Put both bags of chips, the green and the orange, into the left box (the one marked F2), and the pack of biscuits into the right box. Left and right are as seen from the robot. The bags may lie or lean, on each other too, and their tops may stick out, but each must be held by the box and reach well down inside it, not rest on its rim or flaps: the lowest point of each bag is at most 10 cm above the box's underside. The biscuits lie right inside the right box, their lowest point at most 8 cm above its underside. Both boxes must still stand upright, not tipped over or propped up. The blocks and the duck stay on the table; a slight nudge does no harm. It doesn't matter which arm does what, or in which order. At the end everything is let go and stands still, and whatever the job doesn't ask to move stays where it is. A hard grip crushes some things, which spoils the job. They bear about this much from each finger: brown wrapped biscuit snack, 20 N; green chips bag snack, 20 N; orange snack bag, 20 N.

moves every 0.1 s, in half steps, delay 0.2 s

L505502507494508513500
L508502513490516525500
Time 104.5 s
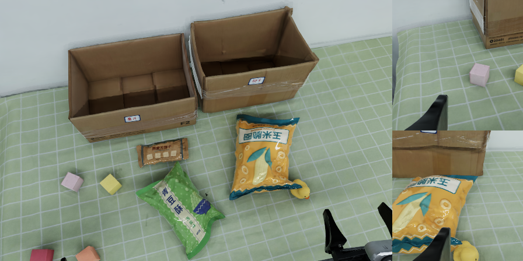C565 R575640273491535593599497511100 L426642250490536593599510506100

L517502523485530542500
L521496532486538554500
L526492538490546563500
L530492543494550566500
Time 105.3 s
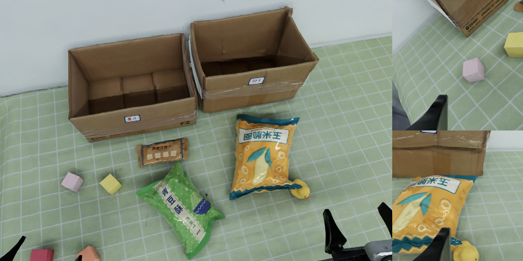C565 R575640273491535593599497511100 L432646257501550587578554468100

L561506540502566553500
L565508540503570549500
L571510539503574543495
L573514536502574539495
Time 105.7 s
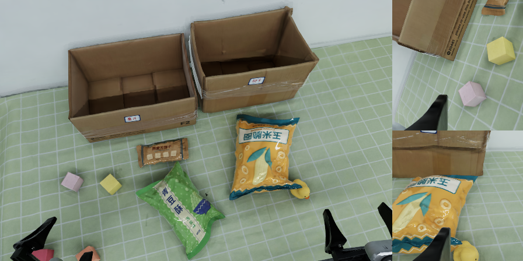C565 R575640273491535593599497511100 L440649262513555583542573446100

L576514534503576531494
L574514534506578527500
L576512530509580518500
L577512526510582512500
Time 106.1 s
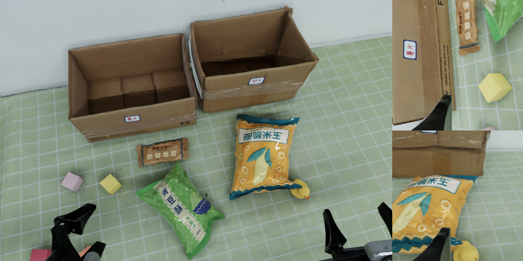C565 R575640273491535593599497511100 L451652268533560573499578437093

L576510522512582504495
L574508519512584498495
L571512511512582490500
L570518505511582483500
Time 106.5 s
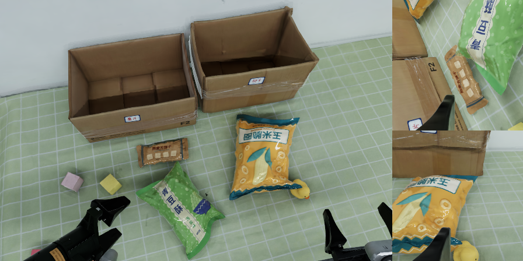C565 R575640273491535593599497511100 L463655272557561555467578447089

L562530502508564485500
L557540501506548487500
L536530500503526492500
L523514497501514494500
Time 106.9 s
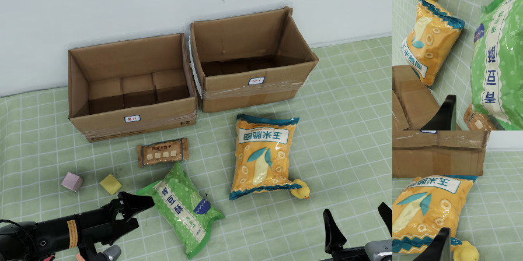C565 R575640273491535593599497511100 L473660274578554530455583467088

L510500500501504496500
L508496499
L506496499
L506496499
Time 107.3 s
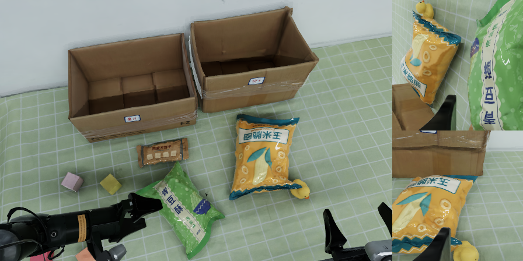C565 R575640273491535593599497511100 L476663274581553524454584472088

L504496501
hold
hold
hold
hold
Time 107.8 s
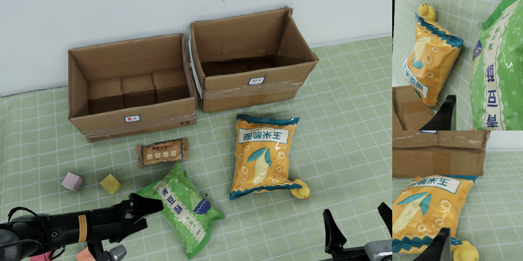C565 R575640273491535593599497511100 L476662274582552523454584472088

L511520506498500500500
L523540508
L533556511498502502500
L534560513498502502500
L532550515
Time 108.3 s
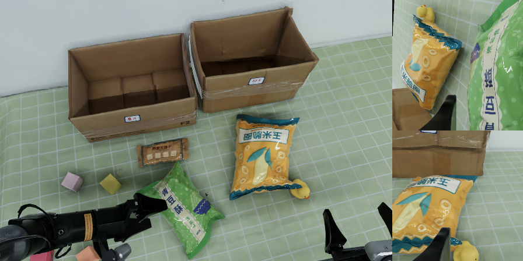C565 R575640273491535593599497511100 L478665274583552522455585471088

L528542514
L524530514
L520524513
L511516510
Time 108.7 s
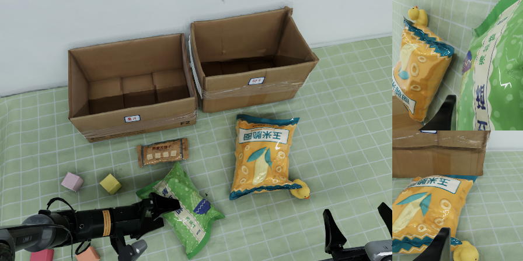C565 R575640273491535593599497511100 L485673276584551520456585471088

L501510506
L495508503
L494508501
L494508501499500506495
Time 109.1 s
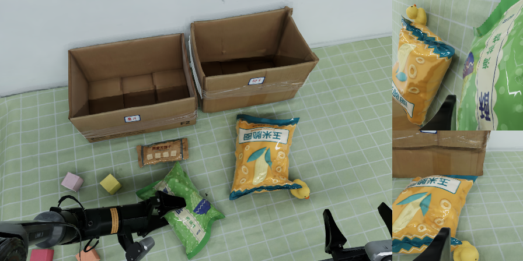C565 R575640273491535593599497511100 L488675277584551521456585471088

L494508499499500506495
L496506499499500504492
L498502500500500502492
L500500498500500502492
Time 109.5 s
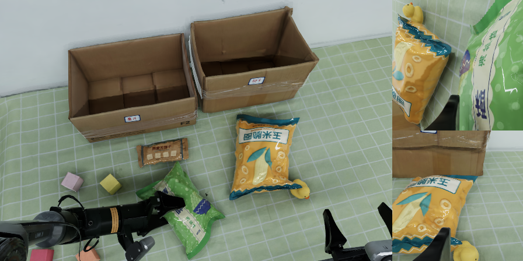C565 R575640273491535593599497511100 L487676278583552521454584471082

L500500498500500500492
L500498498500500500492
L500498498500500500492
L500498498500500500492
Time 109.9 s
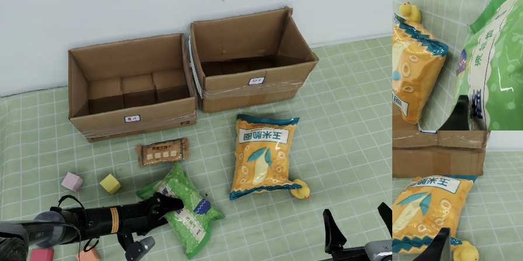C565 R575640273491535593599497511100 L487676278582553521454583471070

L500498500500500500492
L500498498500500500492
L500498498500500500492
L500498498500500500495
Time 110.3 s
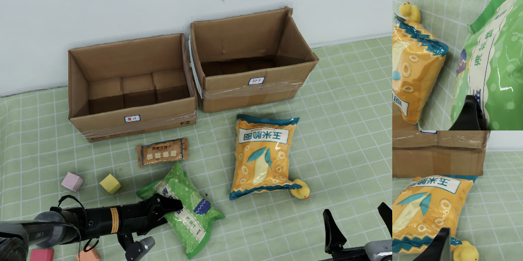C565 R575640273491535593599497511100 L487676278582553521453583471062

L500500498498500500495
L498482502500498500506
L493466503502496500500
L488450512505490505500
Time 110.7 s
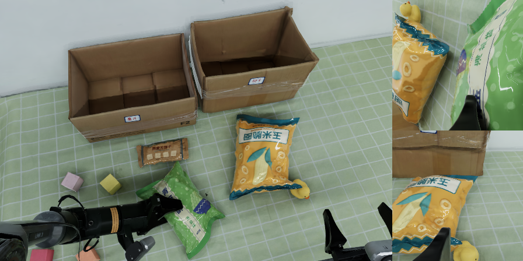C565 R575640273491535593599497511100 L487676278582553521453584471061

L483442520507484509500
L473434542512468516500
L469426560515456521500
L462420579513440518500
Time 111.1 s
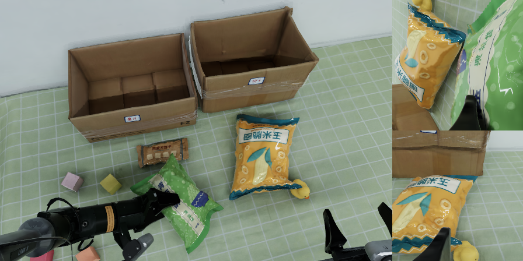C565 R575640273491535593599497511100 L486668280580554527453583471061

L456416588510430514500
L457424582505436505500
L462430575504442499500
L476452551503464496500
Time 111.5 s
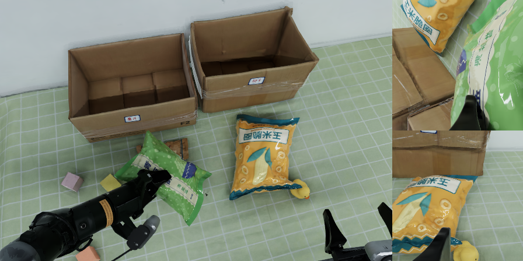C565 R575640273491535593599497511100 L480655291560559554453580463061

L490472529502480498500
L496486516502492498500
L500488512
L500488512
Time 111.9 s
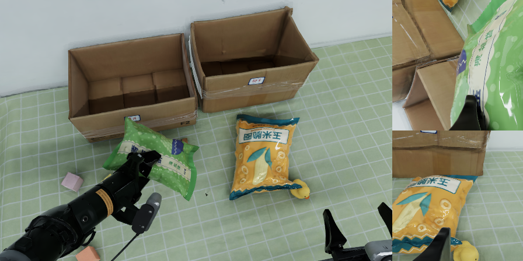C565 R575640273491535593599497511100 L476649298548559565461580455061

L500488510
L501490508
L499494506
L499496504
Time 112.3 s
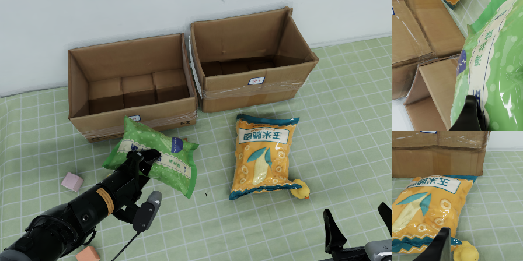C565 R575640273491535593599497511100 L476648299548559565462581455061

hold
hold
hold
hold
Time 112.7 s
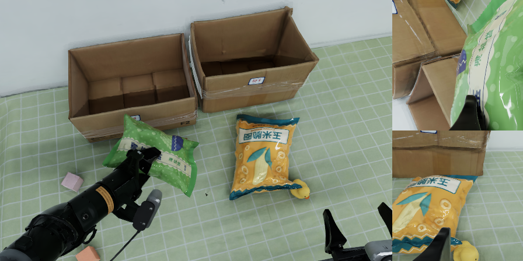C565 R575640273491535593599497511100 L476647299548558566462581456061

L497482506497486495500
L494464511493470491500
L491440535489450480500
L485428556484436471500
L482424588481432469500
L481426608480436471500
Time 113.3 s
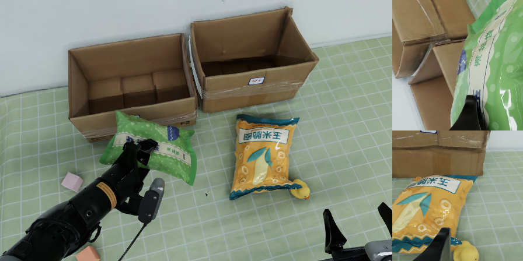C565 R575640273491535593599497511100 L475641303538558572474582449061

L482446617481450481500
L482468615479464491500
L477492608479478507500
L470506605479488515500
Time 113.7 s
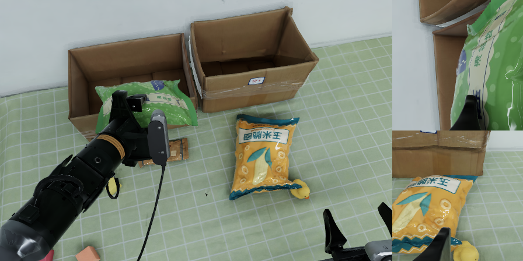C565 R575640273491535593599497511100 L473627321522559578505579439061

L459530597474488512500
L451548592467486505500
L446566575460474484500
L445576558458462467500
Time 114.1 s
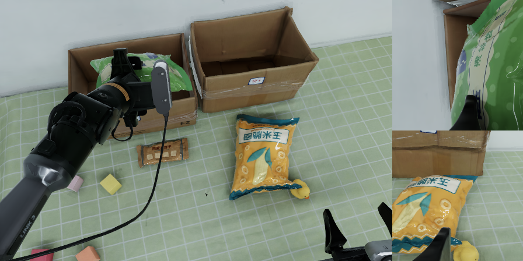C565 R575640273491535593599497511100 L469626340512568572507572431061

L453574539460456457500
L464568527465454454500
L473556516469458455500
L480548513472460457500
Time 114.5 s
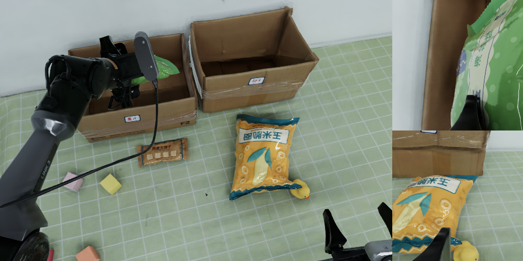C565 R575640273491535593599497511100 L461637350511580558531553421061

L482542509476462462500
L485540508477464464500
L485538506477466466500
L485536504479468468500
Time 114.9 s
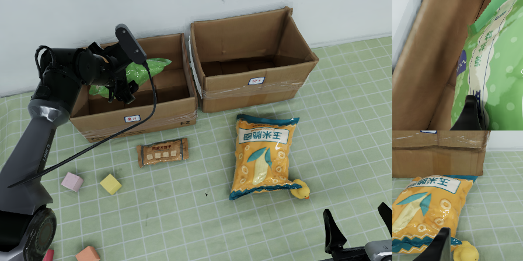C565 R575640273491535593599497511100 L458644352518585550558532425061

L488534502478470470500
L488534502480472471500
L490532502480472471500
L488532502480472473500
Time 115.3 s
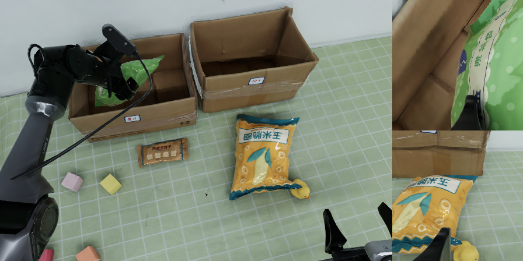C565 R575640273491535593599497511100 L456648353523587544572515432061

L490534500480472473500
L490534498480472473500
L490536498480474475500
L490536498480476475500
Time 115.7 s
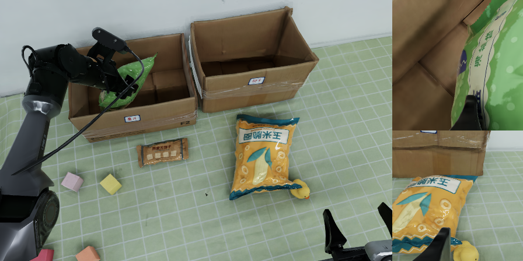C565 R575640273491535593599497511100 L455653353531587539583496445061

L490538498481478479500
L492540499483480481500
L494538499486486486500
L496536497489490490500
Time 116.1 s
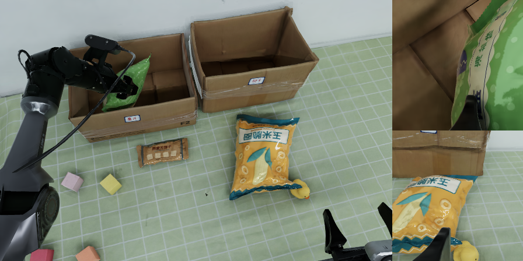C565 R575640273491535593599497511100 L454658353537586535588481457061

L496526497493494495500
L496516497494496497500
L496512497496496497529
L496510497496496497529
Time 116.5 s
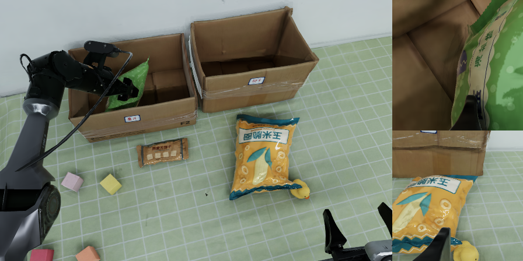C565 R575640273491535593599497511100 L454662353539586533589475461061

L496510499496498497517
L494508499
L494508499
L496508497
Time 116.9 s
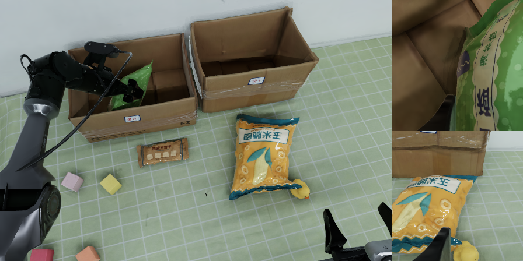C565 R575640273491535593599497511100 L454662353539586533589474462089

L501508496
L502504498
hold
hold
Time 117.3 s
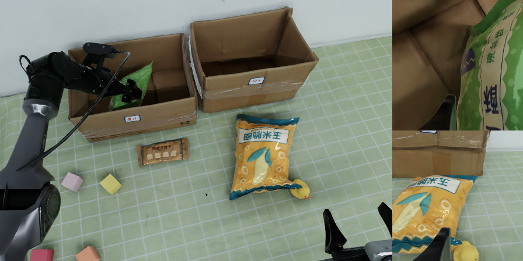C565 R575640273491535593599497511100 L453663353539586533589473463089

hold
hold
hold
hold
hold
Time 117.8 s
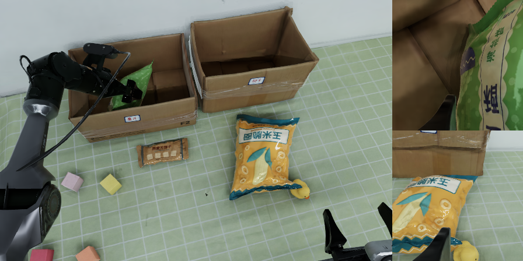C565 R575640273491535593599497511100 L453663353540586532589473463089

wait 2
R490502502490498511500 L495480495
R477504505480498523500 L489458490
R462506510466498539500 L489432482504498503500
R449500516460500550500 L486406476508498503500
R442498523455506556500 L493396454509498509500
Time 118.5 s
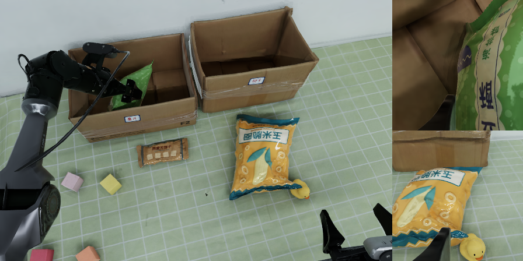C565 R574641273489540591599501511100 L453662353540586531589472463089

R439498527451510557500 L500394437509500518500
R437502531447516555500 L505406418510502524500
R434504534445518552500 L508418406510504526500
R429510540444522550500 L504436395510502524500
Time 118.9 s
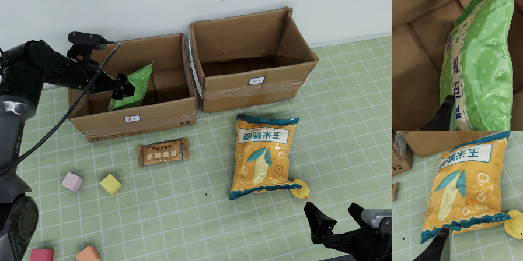C565 R564643276475561576594535503100 L452644344536587534590477463089

R425512543444524548500 L495450388510500524500
R418516546442528546500 L480462382511496520500
R415520550441530543500 L468466380511492518500
R407526554437532541495 L452474375513484510500
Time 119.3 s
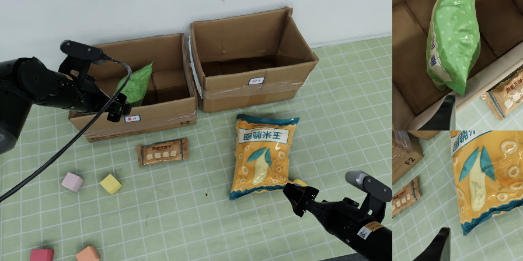C565 R554645280466573559582554480100 L453634328527589536591488460089

R400532556437532539495 L443478374515478506500
R392534558435532539493 L435482373520472503500
R387536562436532537495 L427482371522466501500
R379534566437534539493 L430482376528468502500
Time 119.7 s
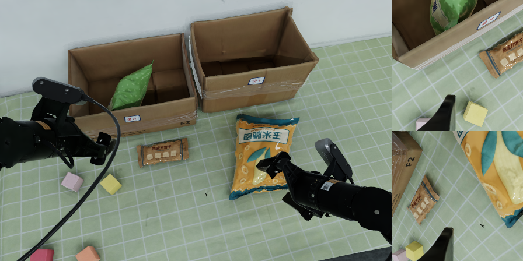C565 R541650290457581539562558447096 L449628305520589541594495466089

R374534568437534539495 L434482379532470505500
R372534567437534541494 L440484388535476509500
R370532567437534543500 L446484392536478514500
R369536563439532543500 L448486401538480516500
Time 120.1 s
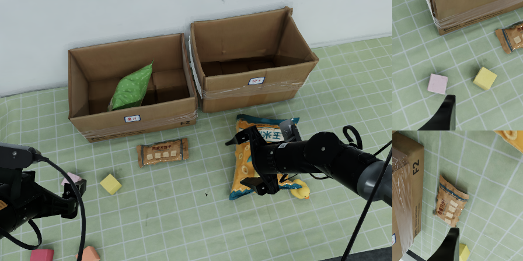C565 R520657304445581520534543416086 L437625281511582557599498484089

R367540561439530543500 L450488407538480516500
R388548543452520533500 L457490427534484513500
R411552525466512523500 L466494444529486510500
R446534508482506513500 L478496472519492509500
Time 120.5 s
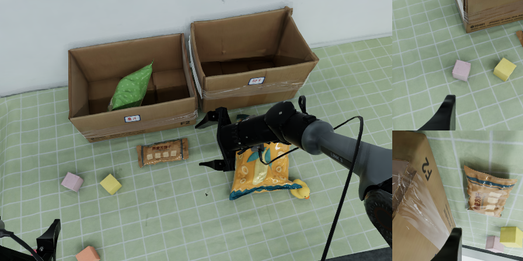C565 R500665316430572507509519402084 L430622263498569572600507496089

R470514499491502509500 L489498490509496505500
R484498496495500505500 L492498501505500505500
R490494497 L493498503503500505500
R490496497 L495498503503500505500
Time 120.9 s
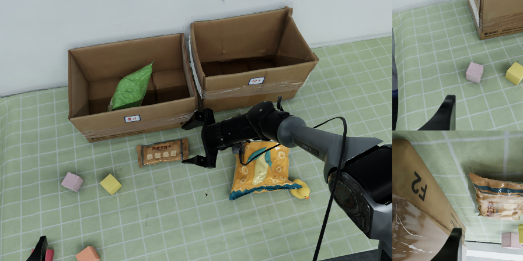C565 R492671318426568504503509400084 L427621257493562578600509502089

R491496495 L497500504
R493498495
R495500495
hold
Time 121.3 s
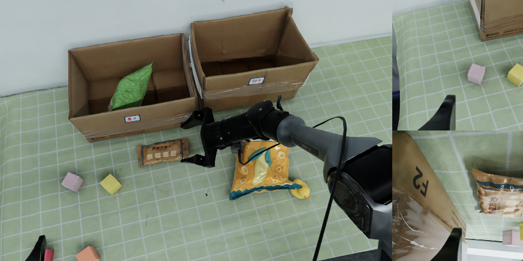C565 R492671318426567504503509400084 L426621258492561579599510502089

hold
hold
hold
R486518502
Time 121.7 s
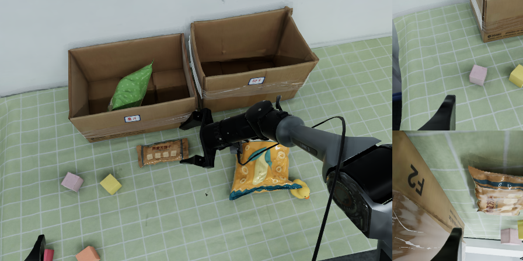C565 R491671318425566503504508400084 L426621258492561579599511502089

R471536502500498498500
R461548502
R461552504
R466544509
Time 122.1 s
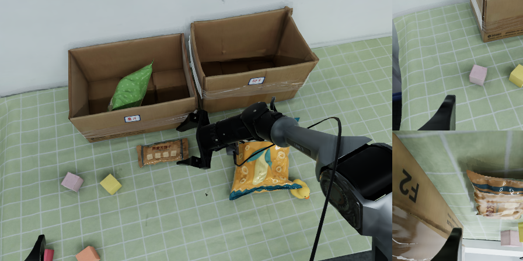C565 R489673318425566501504507400084 L426621258492561579599511502089

R470536510
R476528510
R480522509
R491514509
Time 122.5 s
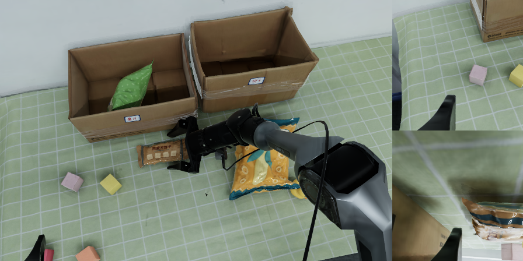C565 R483680317425567500505506400084 L426621258492561579599511502089

R498506510
R502502510
R502502510
R505502509502500498495
